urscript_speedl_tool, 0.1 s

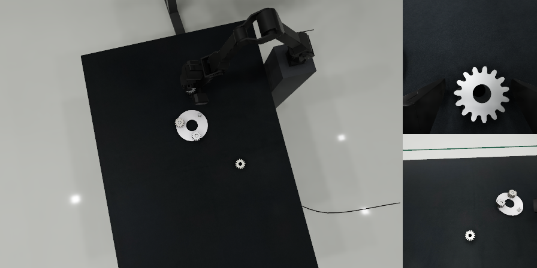R -45 1160 387, -46 89 -9, -21 -1 98, 70. Camera 1185, 0 99 16, 100 0 0

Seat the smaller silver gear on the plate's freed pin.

speedl(in_tool([0.000, 0.000, 0.000, 0.00, 0.00, 0.00]), a=5)
rq_move(55)
